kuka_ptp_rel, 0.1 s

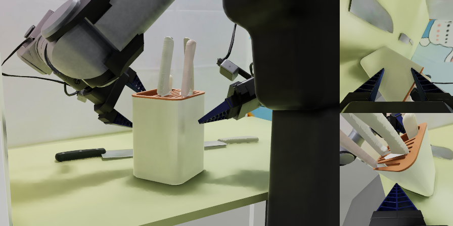R joints 17 -17 33 -125 -58 51 -118, 183 101 138, 27 90 -33, 70 -42 -58, 0. L joints -15 45 1 -89 96 91 66, 316 192 144, 2 -78 -63, 31 -59 75, 81. Camera -578 635 337, 85 -50 -19, -51 -86 0

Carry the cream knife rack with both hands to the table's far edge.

R: PTP_REL {A1 -0.31, A2 0.15, A3 -0.12, A4 -0.15, A5 0.30, A6 0.25, A7 0.43}
L: PTP_REL {A1 0.48, A2 -0.03, A3 -0.04, A4 -0.64, A5 0.13, A6 -0.13, A7 -0.26}
L: GRIP(80.1)
